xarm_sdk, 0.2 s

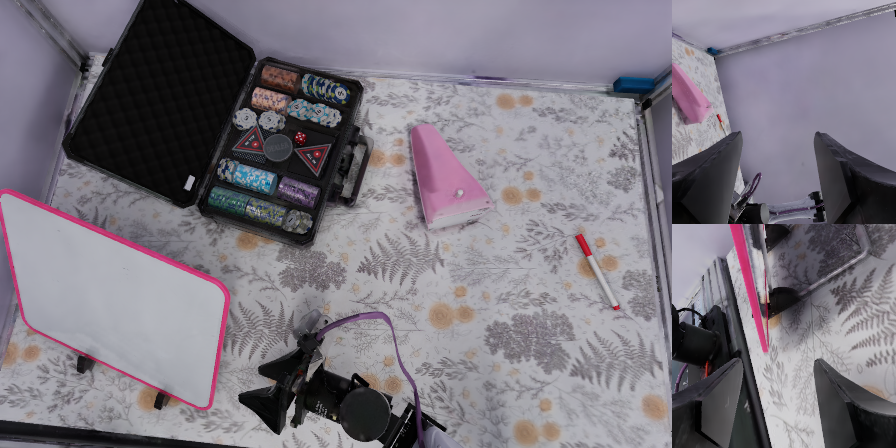R 170 118 91, 27 95 -16, 67 -30 -67, 53. L 423 393 392, 71 -70 10, -22 -9 97, 50. Camera 222 3 759, 28 2 -96, 7 -100 0
right.set_servo_cartesian([170.3, 118.5, 91.1, -103.5, -46.3, -5.9])
right.set_gripper_position(509)
left.set_servo_cartesian([423.1, 393.2, 391.6, 84.4, -12.7, 46.6])
left.set_gripper_position(484)

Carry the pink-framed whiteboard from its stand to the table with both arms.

right.set_servo_cartesian([182.3, 136.1, 127.2, -92.1, -47.8, -16.7])
right.set_gripper_position(505)
left.set_servo_cartesian([421.9, 391.9, 395.5, 84.2, -13.4, 46.5])
left.set_gripper_position(480)
